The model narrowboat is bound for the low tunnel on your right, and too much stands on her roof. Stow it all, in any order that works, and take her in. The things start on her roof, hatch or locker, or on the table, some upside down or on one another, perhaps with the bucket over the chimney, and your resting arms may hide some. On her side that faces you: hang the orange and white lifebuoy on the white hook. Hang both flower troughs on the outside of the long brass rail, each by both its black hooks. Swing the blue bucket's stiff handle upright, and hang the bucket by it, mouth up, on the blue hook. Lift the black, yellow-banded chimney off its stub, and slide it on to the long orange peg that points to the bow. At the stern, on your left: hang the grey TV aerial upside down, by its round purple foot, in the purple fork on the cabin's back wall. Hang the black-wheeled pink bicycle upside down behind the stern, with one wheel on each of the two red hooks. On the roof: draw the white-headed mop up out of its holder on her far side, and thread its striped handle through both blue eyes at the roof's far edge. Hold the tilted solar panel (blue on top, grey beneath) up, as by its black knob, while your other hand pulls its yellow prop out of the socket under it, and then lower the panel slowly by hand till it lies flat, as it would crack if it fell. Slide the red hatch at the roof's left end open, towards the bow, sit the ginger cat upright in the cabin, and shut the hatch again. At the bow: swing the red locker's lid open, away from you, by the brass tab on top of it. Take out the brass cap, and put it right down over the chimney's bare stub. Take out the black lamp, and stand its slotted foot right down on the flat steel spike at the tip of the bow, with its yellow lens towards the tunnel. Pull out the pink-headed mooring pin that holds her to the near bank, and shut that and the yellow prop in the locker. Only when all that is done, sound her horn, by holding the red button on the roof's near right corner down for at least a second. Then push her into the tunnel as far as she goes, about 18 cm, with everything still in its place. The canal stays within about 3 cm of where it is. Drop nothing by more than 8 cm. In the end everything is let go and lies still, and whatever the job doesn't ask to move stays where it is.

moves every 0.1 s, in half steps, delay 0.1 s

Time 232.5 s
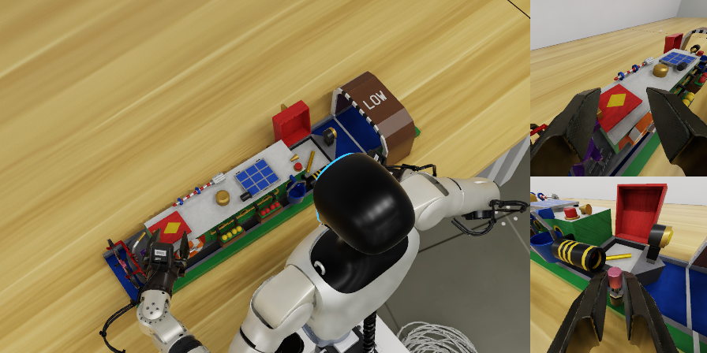C563 R538872451412527540541500591013e597826411 L456853406512519597599500487045e480831327

R509458486510494497490
R523464471520486495490
R522466463528478491490
R518468467529474488490
R503472480527472487490
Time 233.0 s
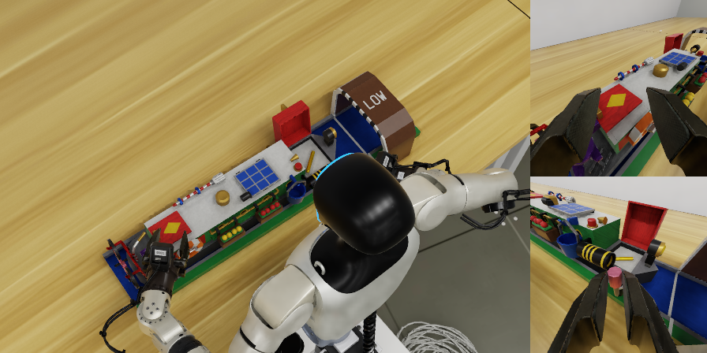C563 R544866445411530534531486594013e602817412 L456853406512519597599500487045e480831327

R492476492525472483490
R478482505523472479490
R471486514521474477490
R463490522519474475490
R459492526517474473490
